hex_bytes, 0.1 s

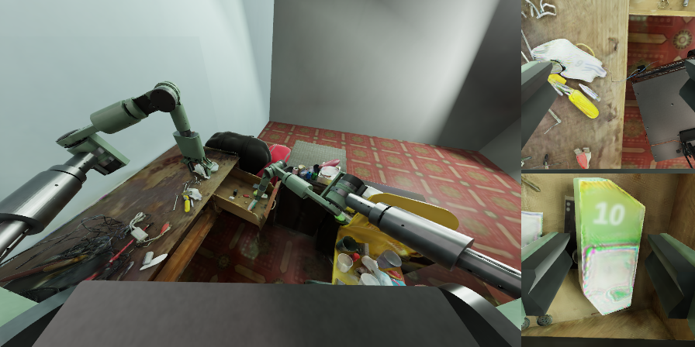R -6 778 626, -13 92 36, 36 -30 88, 49. L -271 450 483, 0 100 0, 95 0 -31, 73. Base. Camera 599, 0 68 73, 100 0 0

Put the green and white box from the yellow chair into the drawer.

80D7FE7FA800800800464800800800800800800016800800800
